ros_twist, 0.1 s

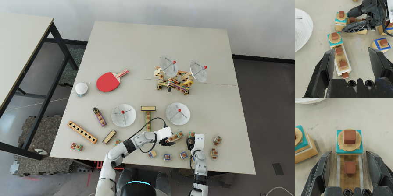R 352 -279 25, 82 7 -56, 6 -100 -4, 50. L 323 -151 100, 16 -86 -48, -97 -23 8, 51. Camera 65 -12 1050, 47 2 -88, 6 -100 1

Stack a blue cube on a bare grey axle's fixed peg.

right_twist: {linear: {x: 0.000, y: 0.000, z: 0.000}, angular: {x: -0.02, y: -0.03, z: -0.01}}
right_gripper: {position: 0.052}
left_twist: {linear: {x: 0.000, y: 0.000, z: 0.000}, angular: {x: 0.00, y: 0.00, z: 0.00}}
left_gripper: {position: 0.051}
